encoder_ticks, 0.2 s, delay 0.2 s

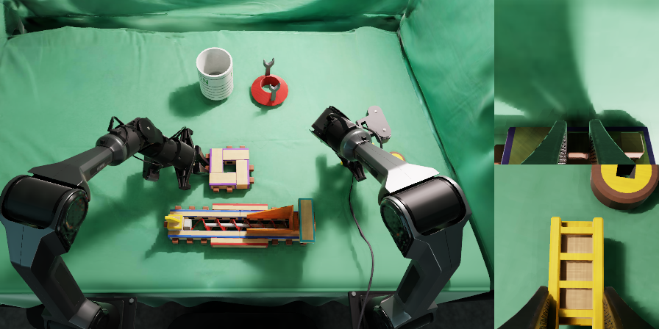R joints 20 113 -70 -36 61 113, 360 -278 43, 12 -47 -87, -97 -26 0, 31. L joints -18 114 -65 -40 45 -77, 336 89 19, 0 -50 -87, 100 0 0, 13. Camera 0 0 851, 38 -2 -92, -2 -100 1
2274,3333,1247,1642,2739,3332,31,1838,3344,1303,1597,2561,1168,13

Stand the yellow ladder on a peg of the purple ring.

2230,3265,1195,2041,2764,3081,0,1838,3344,1303,1597,2561,1168,0
